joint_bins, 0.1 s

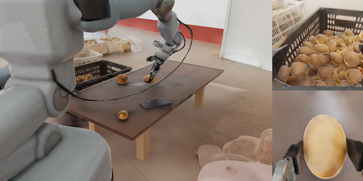R joints -146 -56 59 45 64 27 -65, 561 -317 36, -8 42 -90, 98 18 -1, 58. L joints 79 -77 -33 -115 -10 25 5, 538 225 113, 95 -12 -28, -13 -99 -3, 101. Camera -730 -544 514, 90 22 -39, 23 -97 0

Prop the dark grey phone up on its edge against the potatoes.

136 133 126 144 130 112 139 42 128 128 128 128 128 128 128 255
